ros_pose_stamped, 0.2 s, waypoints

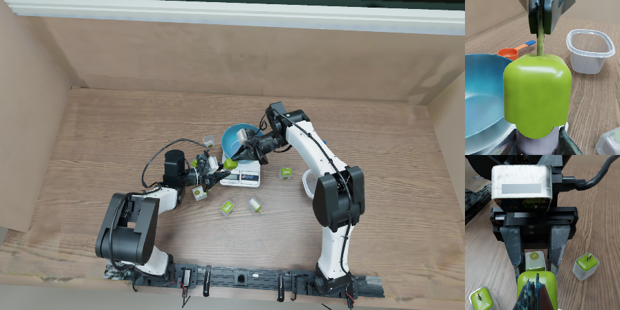R 339 45 214, -32 86 -39, 94 34 -1, 3. L 327 75 142, 35 -91 -23, -93 -36 2, 21. Camera -18 32 928, 46 3 -89, 5 -100 0
right_pose: {position: {x: 0.3393, y: 0.0445, z: 0.2137}, orientation: {x: -0.483, y: -0.681, z: -0.312, w: 0.453}}
right_gripper: {position: 0.0029}
left_pose: {position: {x: 0.3274, y: 0.0753, z: 0.1423}, orientation: {x: 0.649, y: -0.437, z: 0.508, w: 0.360}}
left_gripper: {position: 0.0211}

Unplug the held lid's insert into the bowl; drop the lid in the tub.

right_pose: {position: {x: 0.3460, y: 0.0367, z: 0.2531}, orientation: {x: -0.463, y: -0.677, z: -0.345, w: 0.456}}
right_gripper: {position: 0.0000}
left_pose: {position: {x: 0.3213, y: 0.0822, z: 0.1144}, orientation: {x: 0.675, y: -0.419, z: 0.485, w: 0.365}}
left_gripper: {position: 0.0000}
